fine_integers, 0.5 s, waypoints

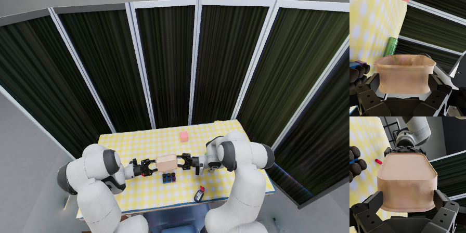R 437 -32 135, 14 99 -4, 30 0 95, 80. L 417 128 134, 21 -98 -4, 31 2 95, 80. Camera -71 -7 1138, 70 -2 -72, -7 -100 -3
43703,-3185,13512,-4740,-21365,-20933,8018,41730,12772,13410,15591,4190,-759,7981

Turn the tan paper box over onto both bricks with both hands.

39468,-3771,12956,-10172,-20291,-17305,8000,38565,11597,12983,15879,8880,-2587,7963
